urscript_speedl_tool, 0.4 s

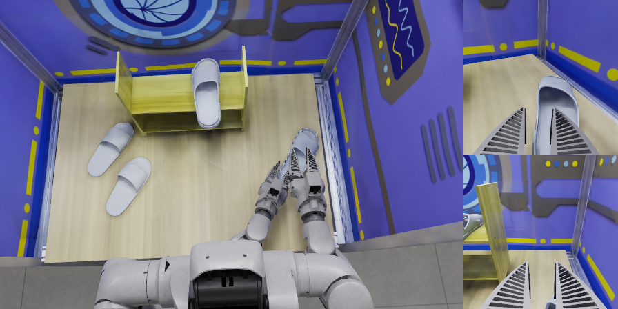R 214 1093 348, -4 37 93, 100 0 4, 38. L 190 1309 355, 38 46 81, 91 0 -42, 38. Camera 1398, -1 95 30, 100 1 0

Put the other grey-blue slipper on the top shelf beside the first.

speedl(in_tool([0.001, 0.000, 0.000, 0.00, 0.00, 0.00]), a=5) # right
rq_move(171) # right
speedl(in_tool([-0.003, -0.001, 0.045, 0.00, 0.00, 0.00]), a=5) # left
rq_move(170) # left
